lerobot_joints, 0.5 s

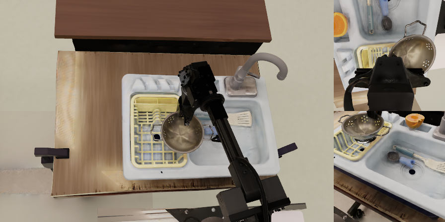R joints 10 4 6 4 88 103, 287 58 154, -16 1 -99, -98 8 16, 8. Camera 10 248 917, 34 -19 -92, -11 -98 16
{"j1.pos": 10.2, "j2.pos": 4.0, "j3.pos": 5.9, "j4.pos": 3.7, "j5.pos": 87.9, "j6.pos": 103.0, "grip.pos": 15}

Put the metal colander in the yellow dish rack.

{"j1.pos": 18.6, "j2.pos": 10.2, "j3.pos": 9.8, "j4.pos": 5.4, "j5.pos": 78.1, "j6.pos": 109.9, "grip.pos": 0}
